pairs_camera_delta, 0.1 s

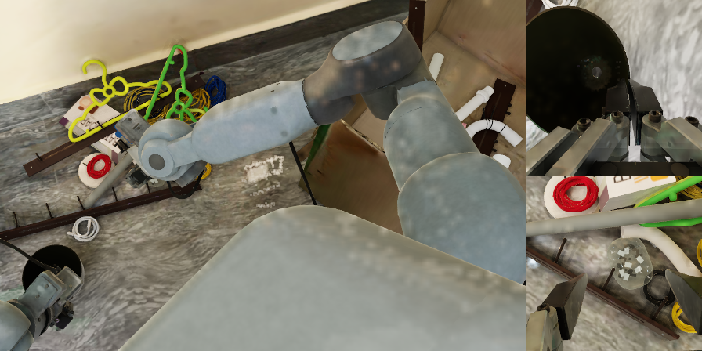R -238 -17 1193, -30 8 95, 67 -69 27, 67. L -367 225 1099, 2 1 100, 76 65 -2, 3. Camera 1202, 0 -37 -93

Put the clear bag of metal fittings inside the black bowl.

R: position x=-1 y=-1 z=+1 rotation rx=+0.0 ry=-0.1 rz=+0.0 grip=+1 | L: rotation rx=+0.0 ry=+0.1 rz=+0.0 grip=-3
